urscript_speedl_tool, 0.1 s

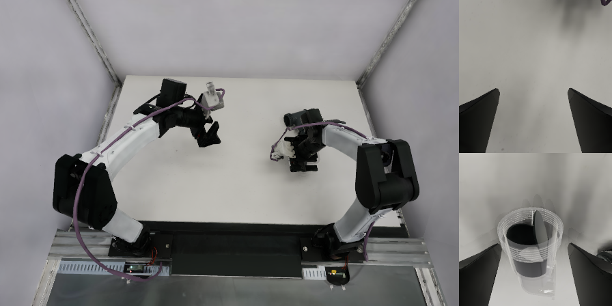R 274 820 432, -23 97 10, -11 -13 99, 80. L -48 661 464, 80 55 26, 33 -2 -95, 84. Camera 846, 0 87 49, 100 0 0

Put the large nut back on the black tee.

speedl(in_tool([-0.004, -0.020, -0.026, 0.10, 0.00, 0.04]), a=5) # right
rq_move(24) # right
speedl(in_tool([0.000, 0.000, 0.000, 0.00, 0.00, 0.00]), a=5) # left
rq_move(12) # left
